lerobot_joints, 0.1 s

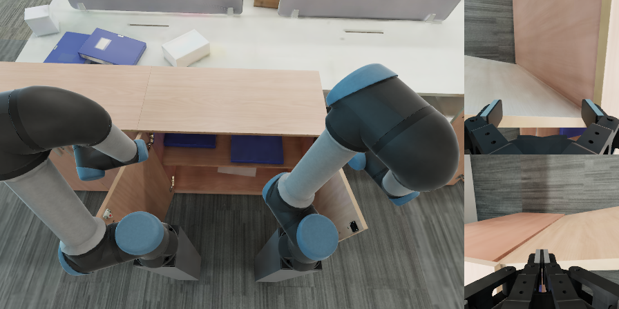R joints -240 -77 138 -161 -73 32, 393 -516 470, 33 0 -94, -94 0 -33, 1. L joints -163 -69 141 -181 -96 -74, 396 491 442, 34 1 -94, 94 0 34, 85. Camera -150 2 1402, 48 -1 -88, 2 -100 2
{"right_j1.pos": -239.7, "right_j2.pos": -76.8, "right_j3.pos": 137.6, "right_j4.pos": -160.9, "right_j5.pos": -73.1, "right_j6.pos": 31.9, "right_grip.pos": 2, "left_j1.pos": -162.5, "left_j2.pos": -69.3, "left_j3.pos": 140.8, "left_j4.pos": -180.8, "left_j5.pos": -95.7, "left_j6.pos": -73.5, "left_grip.pos": 100}

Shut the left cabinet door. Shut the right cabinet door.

{"right_j1.pos": -239.7, "right_j2.pos": -76.0, "right_j3.pos": 137.8, "right_j4.pos": -162.0, "right_j5.pos": -73.1, "right_j6.pos": 31.9, "right_grip.pos": 0, "left_j1.pos": -162.6, "left_j2.pos": -68.5, "left_j3.pos": 140.9, "left_j4.pos": -181.7, "left_j5.pos": -95.7, "left_j6.pos": -73.6, "left_grip.pos": 53}
